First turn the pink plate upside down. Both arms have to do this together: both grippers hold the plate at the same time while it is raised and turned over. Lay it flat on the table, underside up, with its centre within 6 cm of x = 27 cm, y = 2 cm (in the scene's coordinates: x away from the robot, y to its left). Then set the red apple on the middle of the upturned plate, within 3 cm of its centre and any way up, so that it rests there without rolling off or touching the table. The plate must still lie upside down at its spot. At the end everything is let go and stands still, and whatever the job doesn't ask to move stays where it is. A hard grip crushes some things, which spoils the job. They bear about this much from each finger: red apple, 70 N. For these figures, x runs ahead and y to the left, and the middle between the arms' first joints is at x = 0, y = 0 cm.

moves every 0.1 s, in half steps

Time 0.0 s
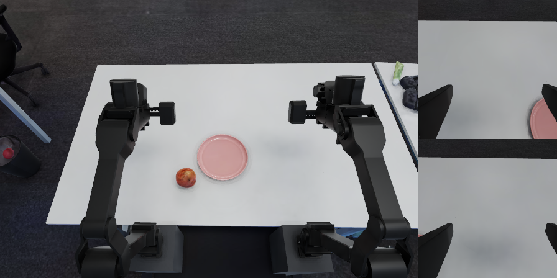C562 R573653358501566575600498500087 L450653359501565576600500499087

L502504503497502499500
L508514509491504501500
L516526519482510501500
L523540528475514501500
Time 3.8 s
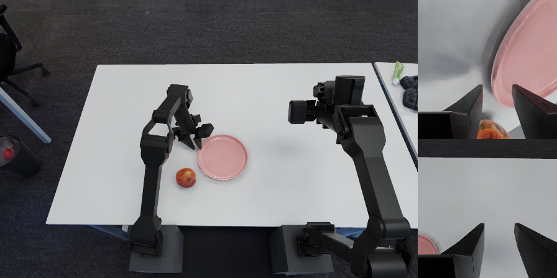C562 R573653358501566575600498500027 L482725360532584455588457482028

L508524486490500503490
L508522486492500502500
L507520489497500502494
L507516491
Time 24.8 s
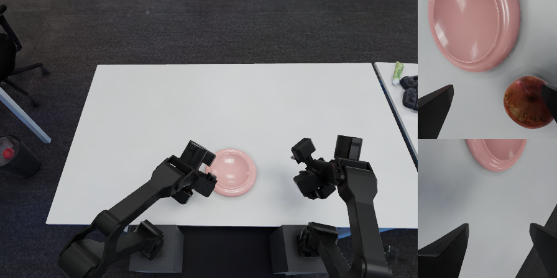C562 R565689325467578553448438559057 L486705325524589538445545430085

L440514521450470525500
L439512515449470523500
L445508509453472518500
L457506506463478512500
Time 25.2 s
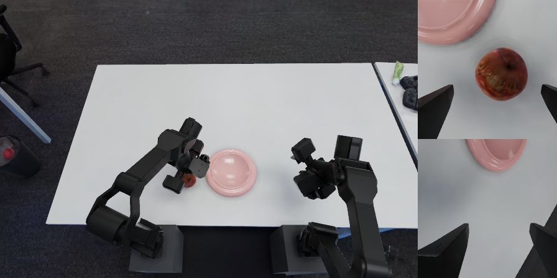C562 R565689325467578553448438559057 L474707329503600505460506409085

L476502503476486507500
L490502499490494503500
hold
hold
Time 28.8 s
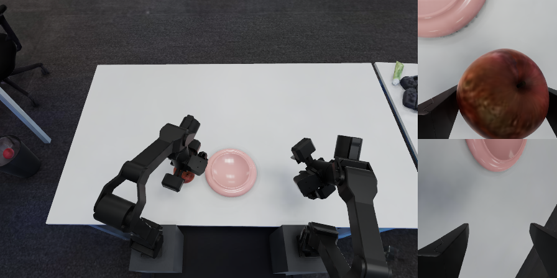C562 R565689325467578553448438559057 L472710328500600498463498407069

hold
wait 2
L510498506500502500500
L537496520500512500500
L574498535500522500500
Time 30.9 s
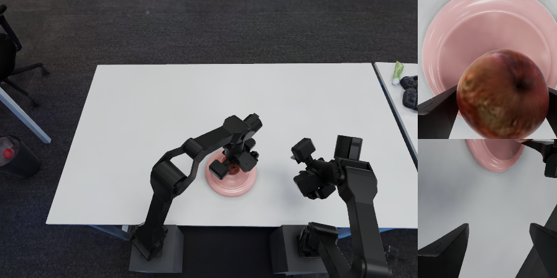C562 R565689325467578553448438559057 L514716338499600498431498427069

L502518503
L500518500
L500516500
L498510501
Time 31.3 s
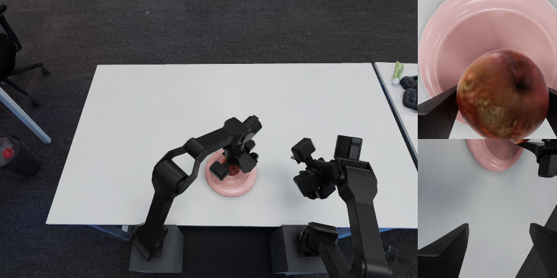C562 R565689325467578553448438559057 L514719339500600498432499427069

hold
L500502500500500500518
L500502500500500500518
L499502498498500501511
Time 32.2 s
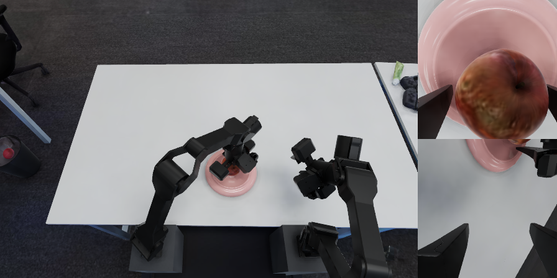C562 R565689325467578553448438559057 L514719339500600498432498427086

L501450502
L501424502
L499412498
L498416497
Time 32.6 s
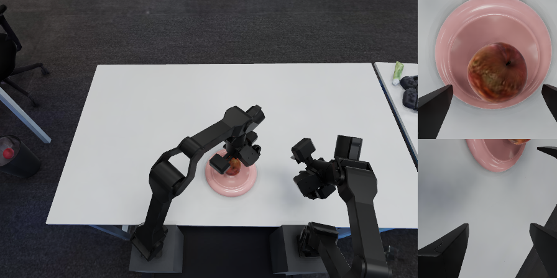C562 R565689325467578553448438559057 L515705339499600498432498427086

L495424496
L496458498
L500484500
hold
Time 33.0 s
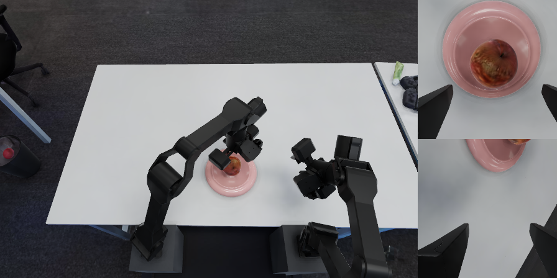C562 R565689325467578553448438559057 L514697339499600498432498427086

hold
hold
hold
hold
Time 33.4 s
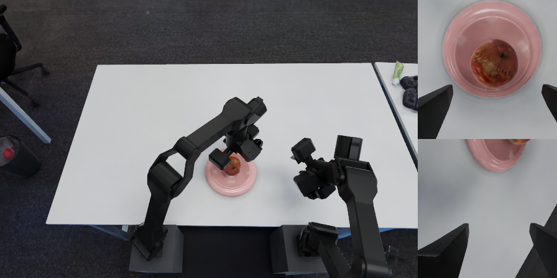C562 R565689325467578553448438559057 L514697339499600498432498427086

hold
hold
hold
hold
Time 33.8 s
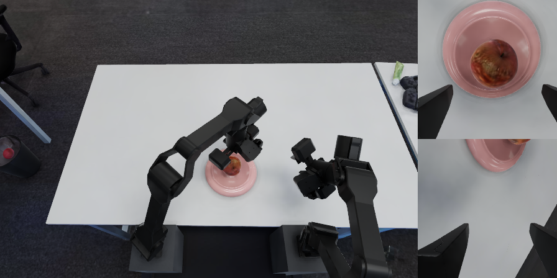C562 R565689325467578553448438559057 L514697339499600498432498427086

hold
hold
hold
hold
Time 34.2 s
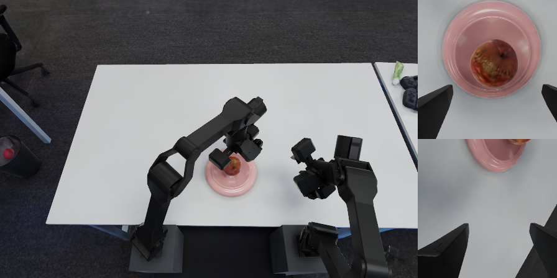C562 R565689325467578553448438559057 L514697339499600498432498427086

done
